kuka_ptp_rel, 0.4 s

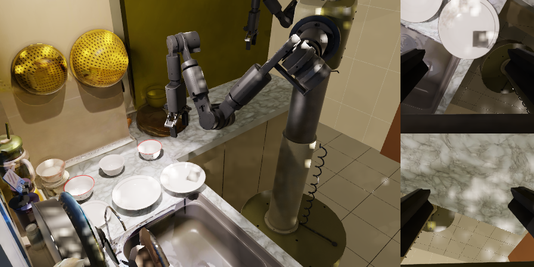R joints -39 54 77 -101 55 138 27, 466 -424 332, 2 0 -100, 0 -100 0, 78. L joints -126 -79 111 -110 -34 140 -39, 454 427 269, -6 1 -100, 2 -100 -2, 78. Torso joints 340. Base. Head 0 41. Camera -76 1315 963, 37 -74 -56, -90 -45 0

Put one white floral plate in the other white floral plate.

SET_base({forward 17.7, left 1.2, turn_left -2.33})
